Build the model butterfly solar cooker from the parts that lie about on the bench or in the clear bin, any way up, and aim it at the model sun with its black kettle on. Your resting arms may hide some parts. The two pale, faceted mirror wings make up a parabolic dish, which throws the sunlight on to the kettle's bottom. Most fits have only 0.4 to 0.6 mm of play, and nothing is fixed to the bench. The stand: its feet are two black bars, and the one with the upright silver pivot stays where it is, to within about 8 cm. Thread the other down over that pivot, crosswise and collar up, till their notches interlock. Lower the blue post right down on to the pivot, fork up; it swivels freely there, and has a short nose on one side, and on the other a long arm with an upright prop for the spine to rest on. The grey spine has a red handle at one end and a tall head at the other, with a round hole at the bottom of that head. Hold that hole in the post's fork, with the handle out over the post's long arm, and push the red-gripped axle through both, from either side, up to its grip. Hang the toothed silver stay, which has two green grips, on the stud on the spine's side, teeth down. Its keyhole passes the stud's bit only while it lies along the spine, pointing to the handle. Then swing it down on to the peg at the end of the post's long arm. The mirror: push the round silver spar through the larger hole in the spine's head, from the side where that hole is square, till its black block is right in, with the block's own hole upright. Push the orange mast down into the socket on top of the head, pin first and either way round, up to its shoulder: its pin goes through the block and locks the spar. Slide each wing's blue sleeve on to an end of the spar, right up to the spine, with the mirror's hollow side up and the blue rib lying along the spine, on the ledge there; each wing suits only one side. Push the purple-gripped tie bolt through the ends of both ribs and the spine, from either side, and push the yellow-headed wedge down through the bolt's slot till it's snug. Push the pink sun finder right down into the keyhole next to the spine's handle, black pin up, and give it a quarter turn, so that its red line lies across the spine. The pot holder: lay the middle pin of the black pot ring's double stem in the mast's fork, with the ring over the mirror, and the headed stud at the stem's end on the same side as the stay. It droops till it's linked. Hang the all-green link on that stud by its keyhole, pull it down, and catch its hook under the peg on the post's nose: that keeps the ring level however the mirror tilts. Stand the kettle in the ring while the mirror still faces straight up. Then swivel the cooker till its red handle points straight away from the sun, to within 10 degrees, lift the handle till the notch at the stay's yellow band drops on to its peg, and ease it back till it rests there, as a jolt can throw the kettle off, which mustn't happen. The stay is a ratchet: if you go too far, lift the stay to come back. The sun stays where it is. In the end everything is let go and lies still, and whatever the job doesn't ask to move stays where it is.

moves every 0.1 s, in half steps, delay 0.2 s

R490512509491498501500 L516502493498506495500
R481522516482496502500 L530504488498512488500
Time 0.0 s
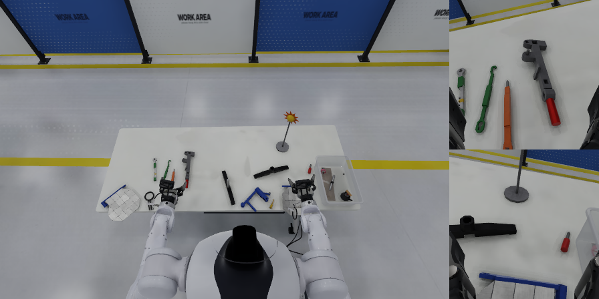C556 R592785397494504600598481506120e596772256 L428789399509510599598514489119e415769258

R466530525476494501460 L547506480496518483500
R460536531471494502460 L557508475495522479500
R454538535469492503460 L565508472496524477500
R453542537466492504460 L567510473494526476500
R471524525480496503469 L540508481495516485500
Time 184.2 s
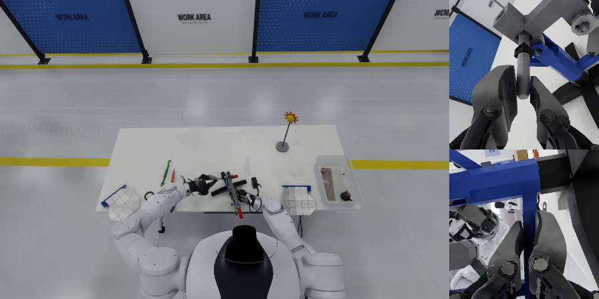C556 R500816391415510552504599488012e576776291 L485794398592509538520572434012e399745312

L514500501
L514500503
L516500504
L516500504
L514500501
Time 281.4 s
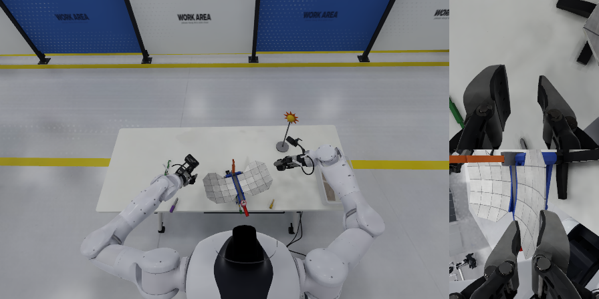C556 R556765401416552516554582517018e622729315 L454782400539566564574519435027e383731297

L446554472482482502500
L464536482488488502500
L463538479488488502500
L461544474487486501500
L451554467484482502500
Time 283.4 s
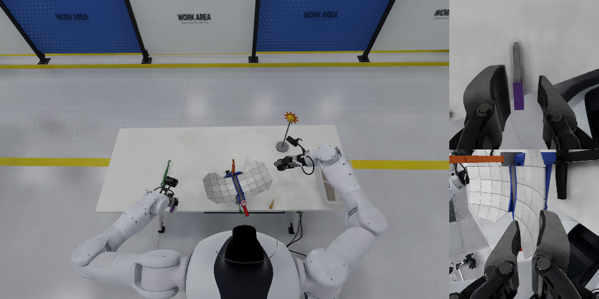C556 R556766401416552517555582517018e623726315 L425817378515588545594502465027e379727288

L490512492
L493508495
L496504499
hold
hold
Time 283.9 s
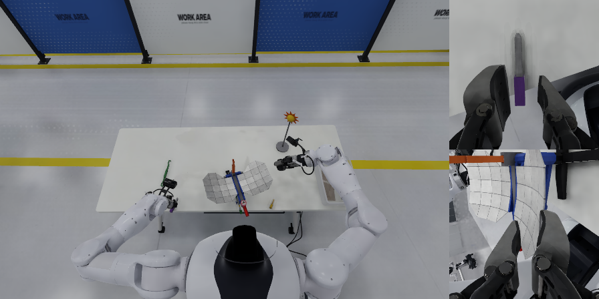C556 R556766401416552517555582517018e623726314 L423819376514589543594501467027e379727287

hold
R501498477498500506500 L493502486505498498500
R502498451496500509500 L487502473512498496500
R501506432493500512515 L480506458514500497500
R494506424491498516515 L480506453514502497500
R494508429492498514510 L482506454512500498500
R491512432491498516500 L482506458510500497500
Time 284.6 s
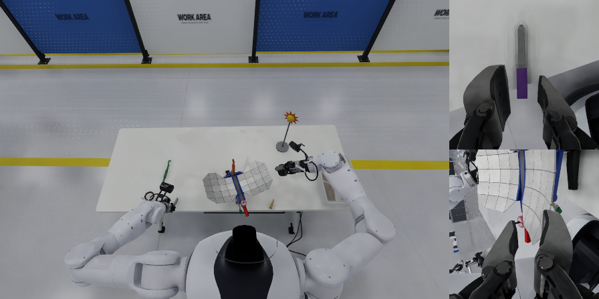C556 R557765392413546516548586514027e628726307 L421819372516584552595501468027e377721283

R485512429491496518500 L486506464510500496500
R485516425491496518500 L484506464512500498500
R477522428490496520500 L490506470507500498500
R472530431488494519500 L493504476504502500500
R469532432488492519500 L495500485505500498500
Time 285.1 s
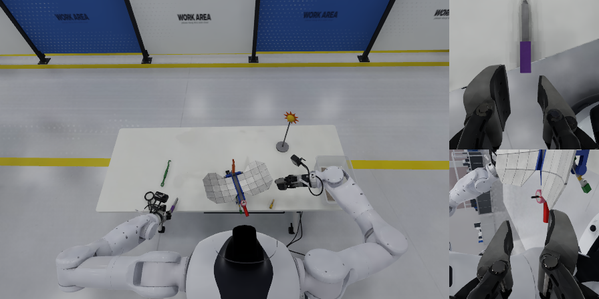C556 R554766375406532511533594510032e634727296 L417819364519577561595502469027e375713279

R465538441488494519500e496530483 L498502488
R461544448490494520500e491538490 L500502494
R457542451492494520500
R456548463493496517500
R454556471493498512500
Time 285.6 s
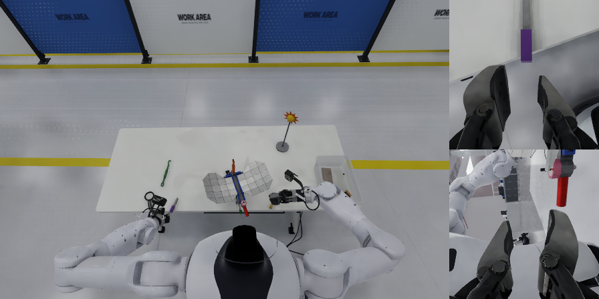C556 R545774360401515504516599504032e633732292 L416820362519575563595502469027e375711279

R456554474494498510500
R475536481497498507500
R478532489498498506500
R477534493498498506500
R476534490
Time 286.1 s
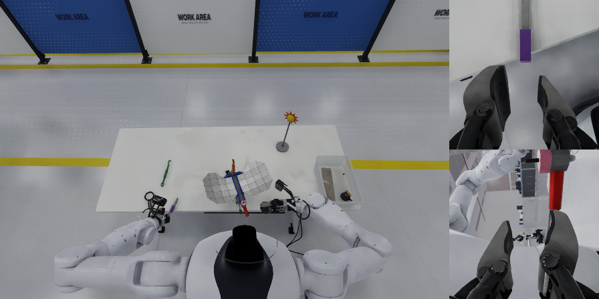C556 R536783354400505501505600501032e629741294 L416820362519575563595502469027e375711279

R483530493499500502500
R487522495
R490518494499500502500
R491516496e488518497
R491516496499500502500
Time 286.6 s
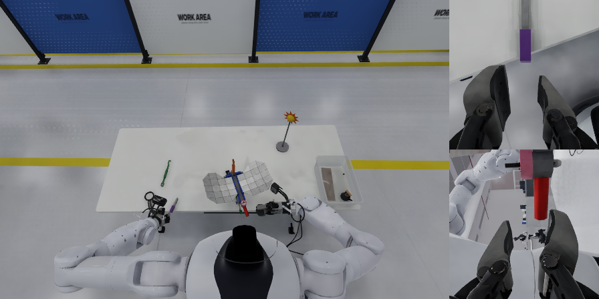C556 R531789353400502501502600501032e625746296 L416820362519575563595502469027e375711279

R491514496
R493516497
R492514499499498502500
R496510499
R499506497
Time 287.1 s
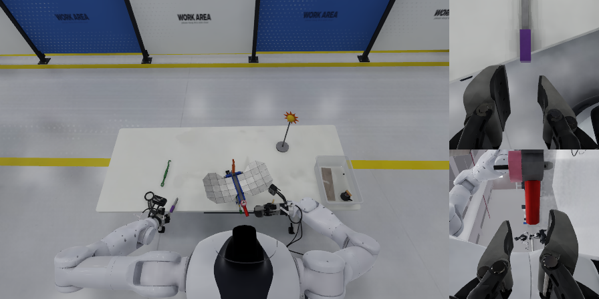C556 R529792353400500501500600501032e623749296 L416820362519575563595502469027e375711279

hold
hold
hold
hold
hold
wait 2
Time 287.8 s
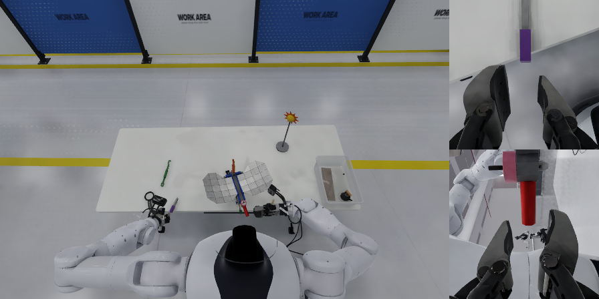C556 R528793353400500500500600501032e622750296 L416820362519575563595502469027e375712279

R483500500 L503510508
R468498500 L507520516
R451498498 L509528525
R447496498 L509530532
R453496499 L511530532
R463496500 L510528530
R478498502 L508520523
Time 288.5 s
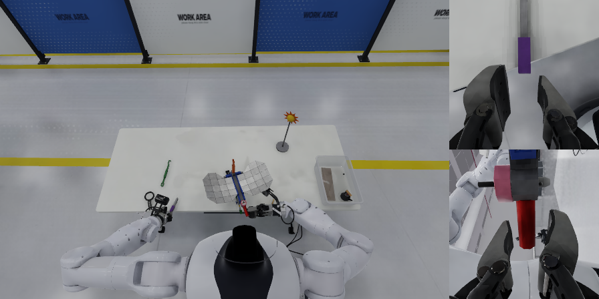C556 R519793353400500500500600500032e619752297 L417825366519575563595502468027e376719280

R487496501 L506514517
R495496502 L504508512
R497496501 L501506509
R497498501501500498467 L500502506
R497498501501500498467 L500500504
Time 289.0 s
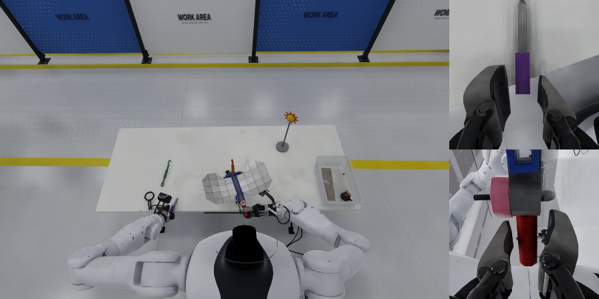C556 R515793352400499500499600500032e617753298 L419830369519575563595502469027e378725281

R499496502501500498479 L500500504
R501498503501500498482 L500500504
R501498503502500501482
R499500502502500501482
L499500502499500502473
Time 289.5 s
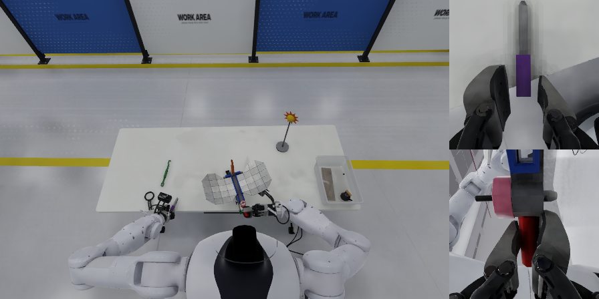C556 R515793352400500500500600500018e618753299 L419830370519575563595502469027e378726282

L500500500499500502473
L500500500500500500485
L502500501500500500488
L502500501500500500488
L500500500500500500488
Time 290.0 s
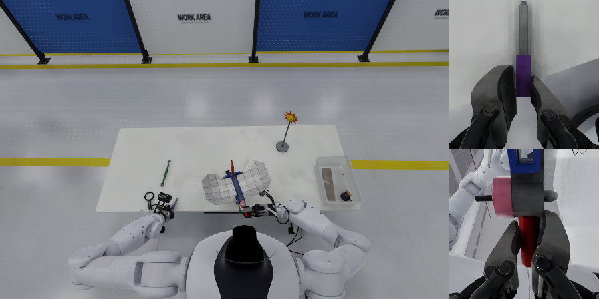C556 R515793352400500500500600500019e618753298 L419830370519575563595502469013e378726282

R492498499500504500490
R484498498500510500490
R474500494497514501490 L501494498
R471500493497516501490 L501488498
R469500492498518499490 L500480496
R471500493498516499490 L498478495
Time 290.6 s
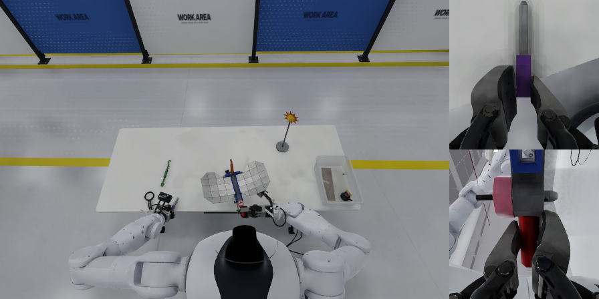C556 R511793353400500508500600501019e618754297 L419829370519575563595502468013e378725282

R477500493497514501490e496514477 L499480497
R481500493499510502490e495514479 L499484497
R485500494499508502490 L499484497
R485500494498508499490 L499484497
R487500495498506499490 L499486497
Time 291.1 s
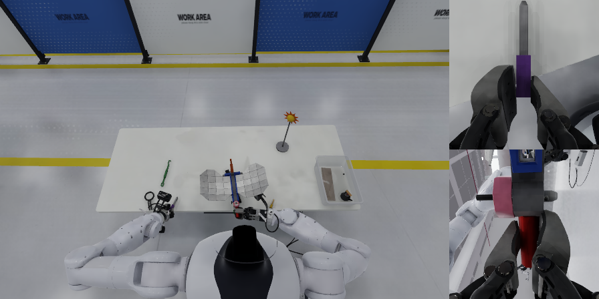C556 R505793352402500521500600501019e617756292 L419825369519575563595502468013e377722281

R489500496497504501490 L498486499
R489500496499504502490 L498486499
R491500494 L498490499
R496500494 L498496499
R498500495
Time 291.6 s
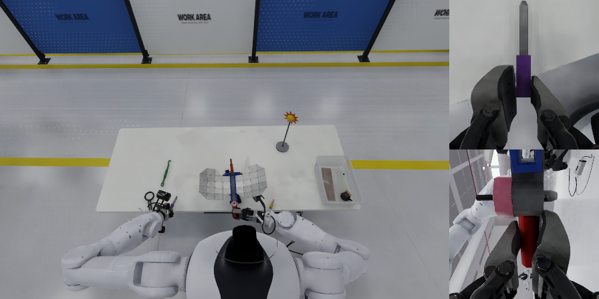C556 R502793353403500526500600501019e617757291 L419822369519575563595502468013e376719281

R498500495
R498500495
R498500495
R497500497
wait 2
L511494500507504505490
L519490501512510509490
L536488497519516512490
L541488495523518513490
L551488490525518514490
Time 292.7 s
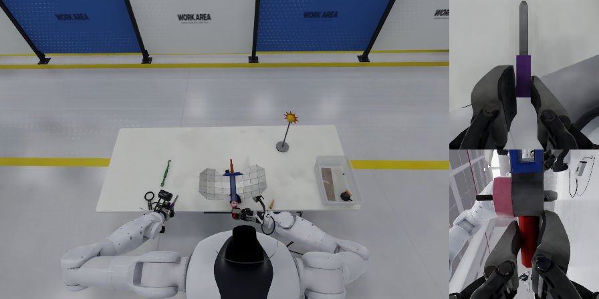C556 R502793352404500526500600501019e617758291 L421819370518572567593510465013e376719280

L550486492526520517490
L555486492524520516490
L552486493526520517490
L552486493526520517490
L550488492524520516490
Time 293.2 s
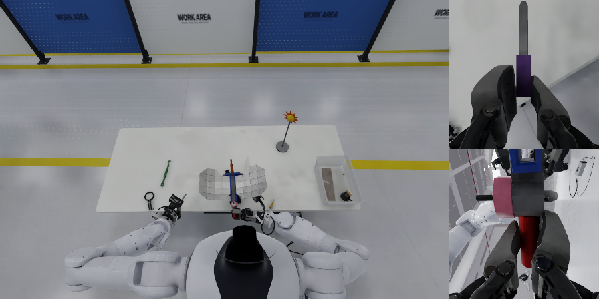C556 R502793352403500526500600501019e617758291 L432814370520557580582535455013e377722280

L550488492524520516490
L550488494526520517490
L550488494526520517490
L545488494525518519490
L545486496525518519490
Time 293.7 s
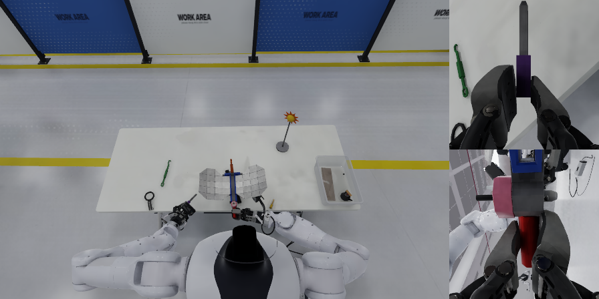C556 R502793352403500526500600501019e617758291 L444809370528540587565559452013e379729281

L546486497526520517490
L546486497526520517490
L546486499526518517490
L546484499528518517490e514530493
L546486497527520519490e514530493
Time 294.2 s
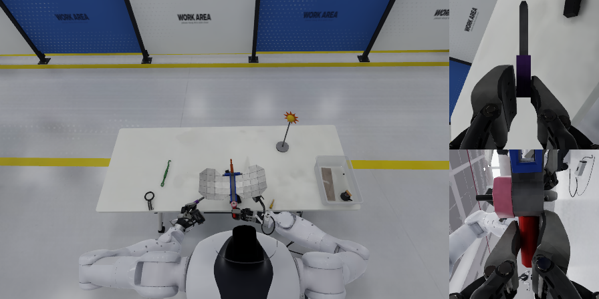C556 R502793352403500526500600501019e617758291 L456804369539523589545579460013e381735282

L543490495525518519490
L543488495525518519490
L544486498525520519490
L546486499525520519490
L541488499524518516490
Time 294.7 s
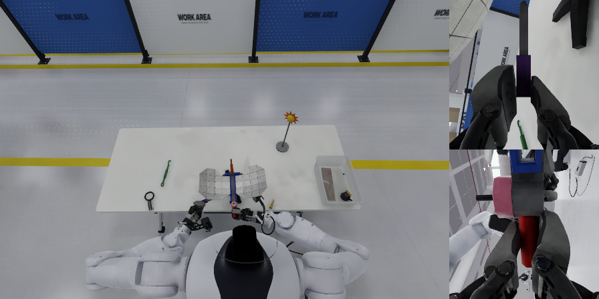C556 R502793352403500526500600501019e617758291 L467798369552509585524594476013e384741282

L537490500521514513490
L529492498517512511490
L524494499513510510490
L520496499510508508490e506512496
L517498500508506507490e507512494
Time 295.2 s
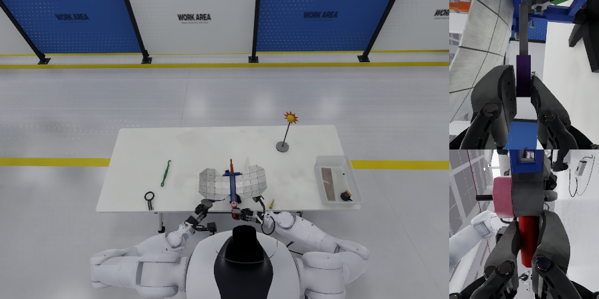C556 R502793352403500526500600501019e617758291 L476794368563500578509599492013e386744283

L516500498509506506490
L512500498507506505490
L512498498507506505490
L513496499509506506490
L511500500505504504490
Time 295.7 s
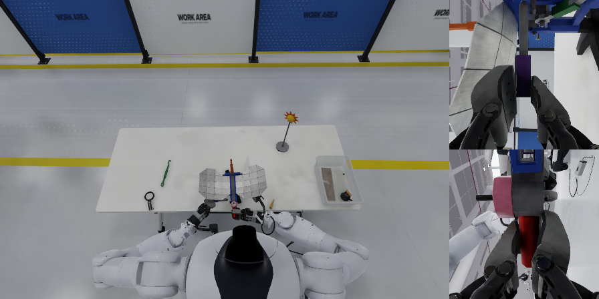C556 R502793352403500526500600501019e617758291 L480793368567498574504600500013e387746283

L504502500
hold
L503504499
L503504499
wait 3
L502502501500500496490
L504504501501500492490
L508504501500500494490
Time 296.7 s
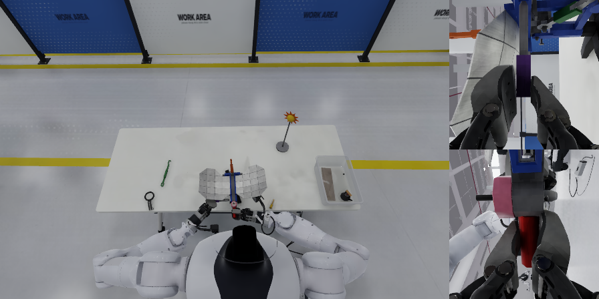C556 R502793352403500526500600501019e617758291 L482793368569497573502600503013e388746284

L513504501
L511502500501500498490
L511500500
L512498503
L513498501
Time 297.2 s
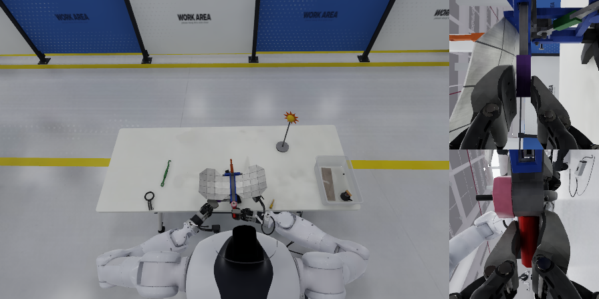C556 R502793352403500526500600501019e617758291 L484794368569494572505600504013e389749284

L513500501
L514500501
L513500501
L513498501
L513498499
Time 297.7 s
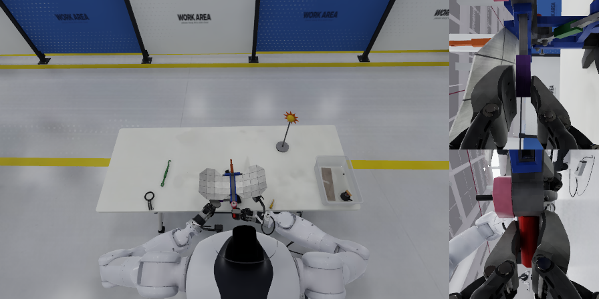C556 R502793352403500526500600501019e617758291 L487793368569494572505600504013e391751285

L513498499
L513498499
L515500500
L513500501
L513498501
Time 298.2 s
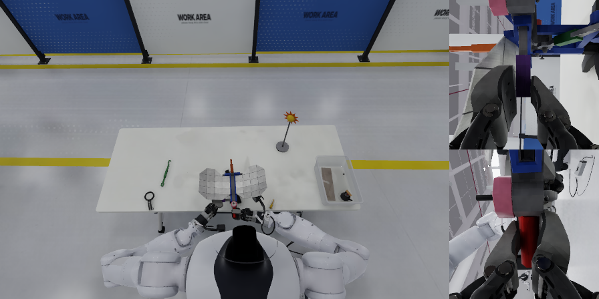C556 R502793352403500526500600501019e617758291 L490793368569494573505600504013e392752285

L514498501
L513498501
L513498501
L514498501
L513498501e509512493
